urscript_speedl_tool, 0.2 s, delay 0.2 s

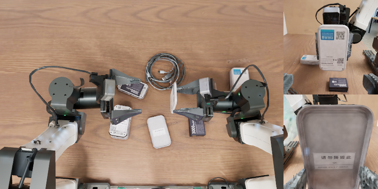R 84 692 220, -100 1 3, 3 2 100, 59. L -27 664 225, 100 0 4, 4 -2 -100, 75. Camera 890, -2 95 33, 100 2 0

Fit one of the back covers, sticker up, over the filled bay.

speedl(in_tool([0.000, -0.005, -0.003, 0.00, 0.00, 0.00]), a=5) # right
rq_move(111) # right
speedl(in_tool([-0.001, -0.004, 0.009, 0.03, -0.01, 0.02]), a=5) # left
rq_move(55) # left
